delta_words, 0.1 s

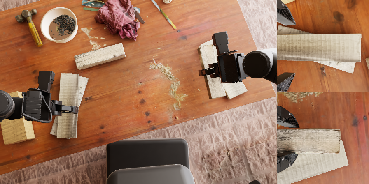R 273 886 243, -3 98 21, 98 -1 17, 60. L -351 867 71, 0 100 0, 100 0 1, 108. Camera 945, -4 98 17, 100 4 0

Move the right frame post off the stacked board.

R left 26 down 3 near 11 ccw 7 close 41 L right 0
